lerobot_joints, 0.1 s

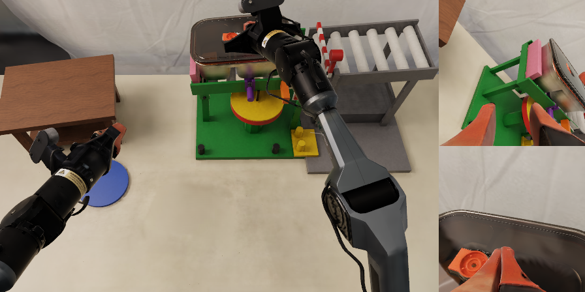R joints 19 133 -135 3 33 -1, 622 -83 295, 85 29 -44, 32 -95 0, 0. L joints -9 72 -41 54 -9 -113, 372 183 265, 89 -30 -35, 13 -57 81, 28. Camera -2 -8 849, 51 -1 -86, -2 -100 0
{"right_j1.pos": 19.4, "right_j2.pos": 132.8, "right_j3.pos": -134.8, "right_j4.pos": 3.0, "right_j5.pos": 33.2, "right_j6.pos": -0.9, "right_grip.pos": 0, "left_j1.pos": -9.1, "left_j2.pos": 72.4, "left_j3.pos": -40.8, "left_j4.pos": 54.4, "left_j5.pos": -8.6, "left_j6.pos": -112.6, "left_grip.pos": 27}

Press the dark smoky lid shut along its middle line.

{"right_j1.pos": 19.5, "right_j2.pos": 133.0, "right_j3.pos": -132.2, "right_j4.pos": 3.0, "right_j5.pos": 32.1, "right_j6.pos": -0.9, "right_grip.pos": 0, "left_j1.pos": -9.2, "left_j2.pos": 72.4, "left_j3.pos": -41.0, "left_j4.pos": 54.6, "left_j5.pos": -8.5, "left_j6.pos": -112.5, "left_grip.pos": 28}
